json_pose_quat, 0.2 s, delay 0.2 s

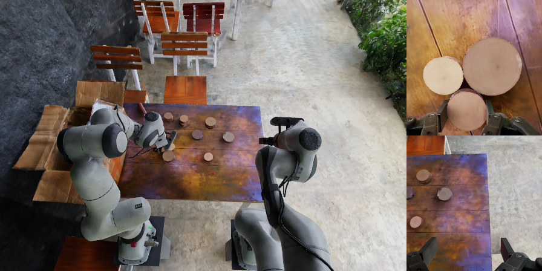R 350 -345 385, 46 -1 -89, 0 -100 1, 88. L 478 227 20, -1 0 -100, -95 30 1, 52. Camera -149 -35 1277, 50 1 -86, 4 -100 1
{"right": {"position": [0.350, -0.345, 0.385], "rotation": [0.003, 0.972, 0.000, 0.235], "gripper": 0.088}, "left": {"position": [0.478, 0.227, 0.020], "rotation": [0.001, 0.590, -0.808, -0.003], "gripper": 0.052}}

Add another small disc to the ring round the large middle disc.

{"left": {"position": [0.477, 0.227, 0.021], "rotation": [0.000, 0.589, -0.808, -0.003], "gripper": 0.019}}
